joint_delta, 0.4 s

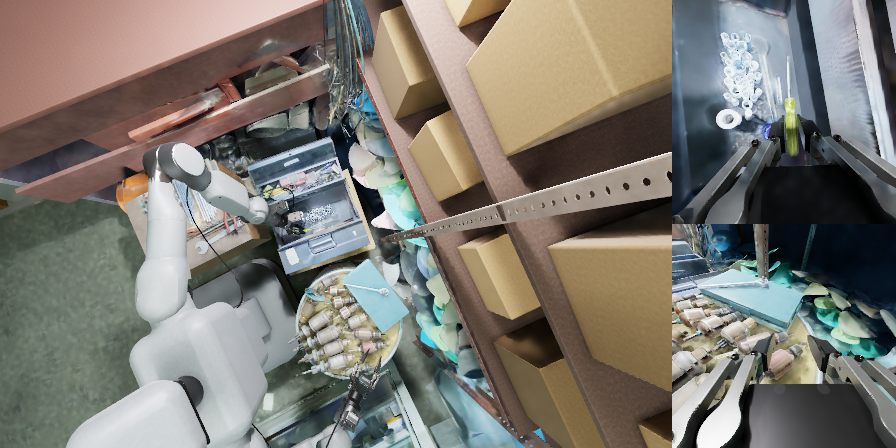R joints -105 56 55 122 18 -17 -35, 377 -274 99, 74 41 -54, 55 -82 14, 49. L joints -17 -24 117 -101 -108 -7 2, 326 269 -107, 33 -42 -85, -16 -91 38, 17. Camera 427 138 1230, 3 7 -100, 90 -44 0

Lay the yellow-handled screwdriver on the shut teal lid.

R500500500500500500500501 L324701513373583688464483
